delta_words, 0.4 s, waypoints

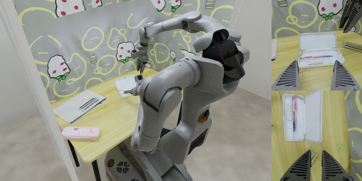R 34 651 1240, -10 98 16, -51 -19 84, 37. L -23 705 1033, -34 56 76, 91 0 41, 119. Camera 765, 0 56 83, 100 0 0

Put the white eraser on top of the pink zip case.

R right 0 open 1 L right 1 down 7 away 6 ccw 1 close 6
